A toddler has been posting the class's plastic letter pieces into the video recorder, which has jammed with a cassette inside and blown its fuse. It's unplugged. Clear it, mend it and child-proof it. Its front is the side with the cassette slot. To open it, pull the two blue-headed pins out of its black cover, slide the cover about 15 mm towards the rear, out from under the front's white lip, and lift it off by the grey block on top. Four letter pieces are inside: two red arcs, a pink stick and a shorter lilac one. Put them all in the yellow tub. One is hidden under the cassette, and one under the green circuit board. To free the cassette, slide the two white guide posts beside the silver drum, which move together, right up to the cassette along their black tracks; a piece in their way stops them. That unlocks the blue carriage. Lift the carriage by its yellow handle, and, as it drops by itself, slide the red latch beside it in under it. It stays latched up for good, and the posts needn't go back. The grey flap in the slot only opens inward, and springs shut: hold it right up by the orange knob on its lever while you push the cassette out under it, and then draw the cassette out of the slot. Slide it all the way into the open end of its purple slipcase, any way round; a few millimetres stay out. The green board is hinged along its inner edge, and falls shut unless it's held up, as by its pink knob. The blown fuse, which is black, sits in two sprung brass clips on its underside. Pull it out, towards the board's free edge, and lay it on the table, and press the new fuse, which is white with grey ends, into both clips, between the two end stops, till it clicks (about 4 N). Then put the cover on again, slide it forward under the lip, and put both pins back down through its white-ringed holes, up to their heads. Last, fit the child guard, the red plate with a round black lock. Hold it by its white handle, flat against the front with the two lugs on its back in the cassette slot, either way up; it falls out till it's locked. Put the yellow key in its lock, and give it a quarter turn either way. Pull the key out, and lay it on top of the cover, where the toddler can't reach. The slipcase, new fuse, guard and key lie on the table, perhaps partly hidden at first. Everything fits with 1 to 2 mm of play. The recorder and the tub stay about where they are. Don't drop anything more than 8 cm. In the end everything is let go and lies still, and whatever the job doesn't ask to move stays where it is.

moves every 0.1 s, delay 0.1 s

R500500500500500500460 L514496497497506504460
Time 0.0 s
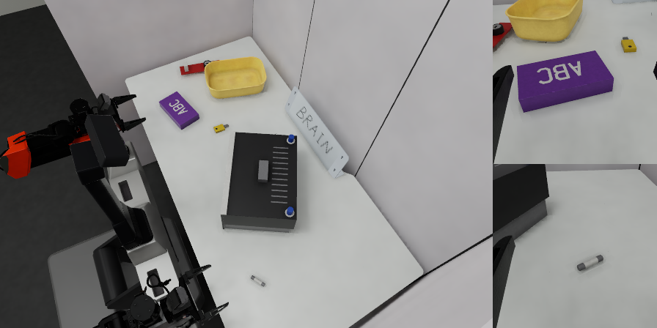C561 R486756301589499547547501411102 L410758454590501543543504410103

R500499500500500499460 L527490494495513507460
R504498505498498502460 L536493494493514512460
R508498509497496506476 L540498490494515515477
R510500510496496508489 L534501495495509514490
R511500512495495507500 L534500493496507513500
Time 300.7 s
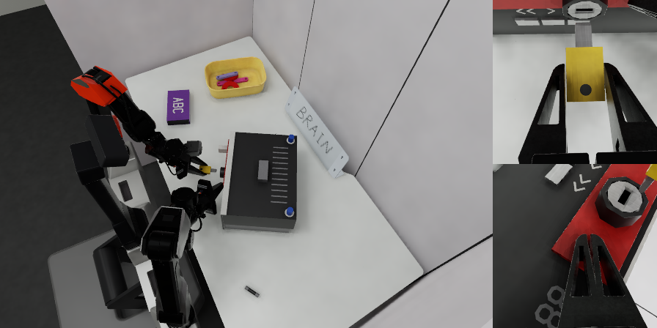C561 R486769383552540575486417553000 L470767395574567495493499400026

L501503501
L501502501
L501502501
L501502501
hold
hold
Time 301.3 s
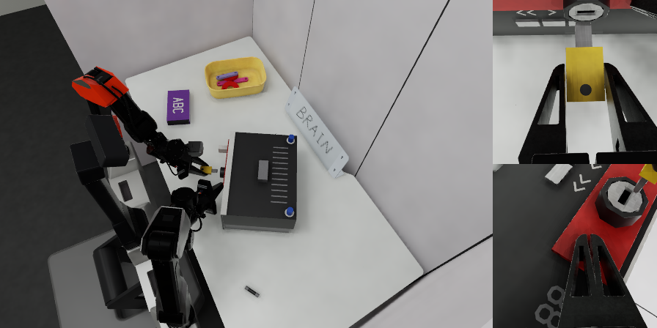C561 R486769383552540575486417553000 L471768396574567495493500400026

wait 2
L502500498500501501490
L504501497500502503490
L506501498
L506501500
L505501500
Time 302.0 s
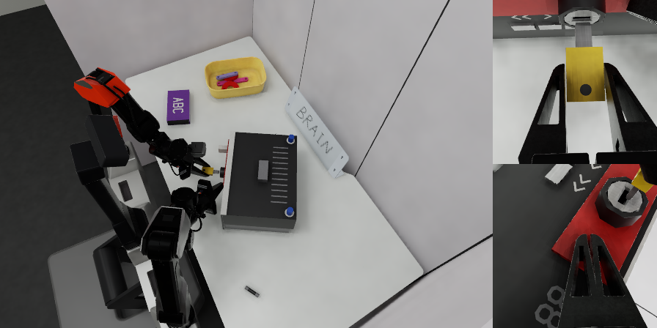C561 R486769383552540575486417553000 L472768395572569494492500400026

L505500500
L506500499
L507500499
L505500499
L506500500
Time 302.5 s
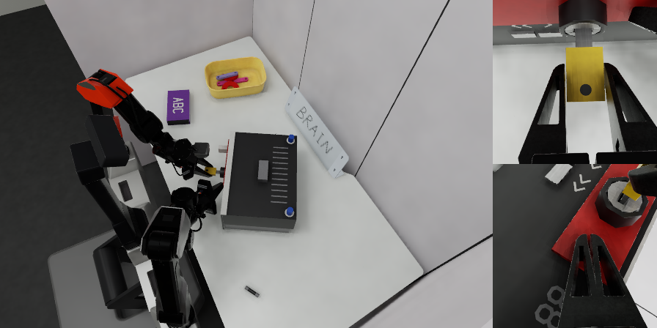C561 R486769383552540575486417553000 L475768395572569494492500400026

L507500499
L506500500
L503501500
hold
hold
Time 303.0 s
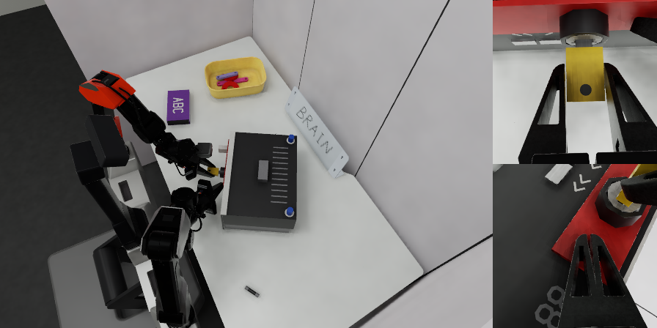C561 R486769383552540575486417553000 L476769395572569494491500400026

hold
L500500500492500501490
L500500499483500502490
L501499499479500501490
L501499500480500501490
L501499500480500501490
L501500500480500502490
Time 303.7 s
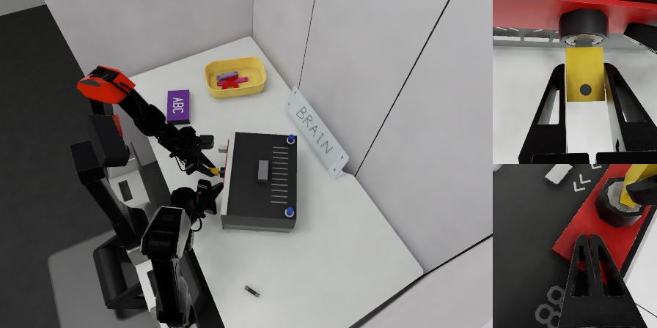C561 R486769383552540575486417553000 L476769394570567474492472404026

L501500500480499501490
L501500501480499501490
L501500501480500501490
L501500500480500501490
L501501501481499502490
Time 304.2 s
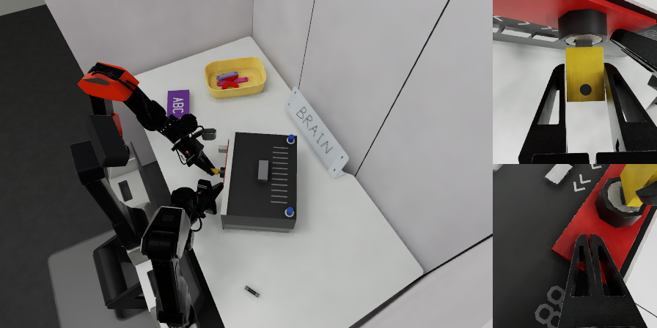C561 R486769383552540575486417553000 L476769394568555452493439421026

L501501500481499502490
L501501500480500501490
L501501501480500501490
L501502501481500502490
L502502500481500502490
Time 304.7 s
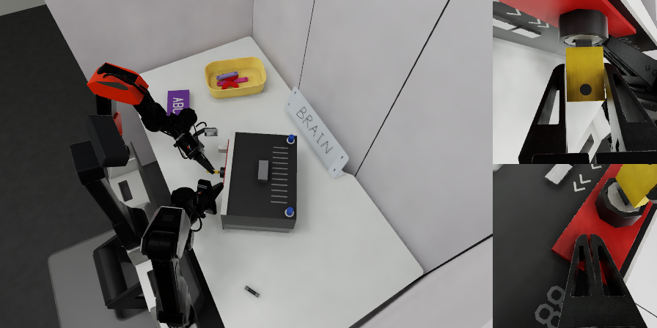C561 R486769383552540575486417553000 L476768394567537435496415448026

L501502500481500501490
L501502500481500501490
L502504500489500501490
L502505500
L502503500
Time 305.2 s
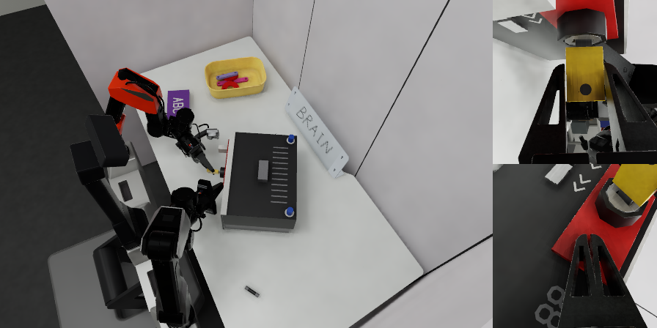C561 R486769383552540575486417553000 L476768394566519427497404473026

hold
hold
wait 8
R488499498500500500526 L501501500500499500521
R476497495500499500526 L501501500500499500521
R473494485499497500518 L499501498508500500514
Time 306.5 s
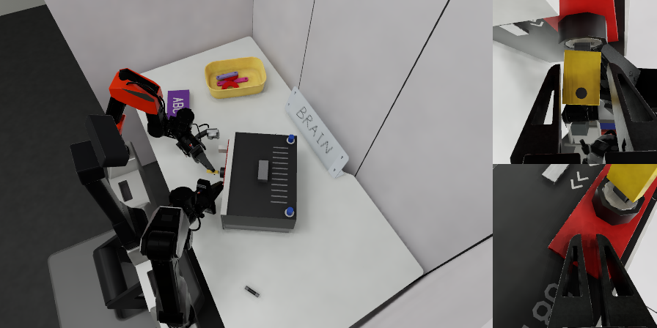C561 R485768382555538574487416553015 L477768394566518428497404473038

R474491478499494501500 L497500497515501499500
R482493484500495502500 L497493496510501498500
R486492485500495501500 L498489498506501497500
R487493483499496501500 L498494499507501497500
R487493482499496501500 L499495499506500498500
